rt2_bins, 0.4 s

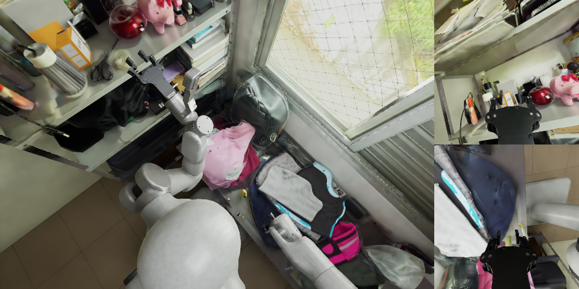R 269 -166 172, 0 0 -100, -99 12 0, 36. L 212 476 718, -10 86 49, 91 28 -30, 39. Camera 119 25 1201, 20 24 -95, 76 -65 0

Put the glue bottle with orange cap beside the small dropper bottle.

0 128 128 128 128 128 128 123 88 152 134 113 107 152 108
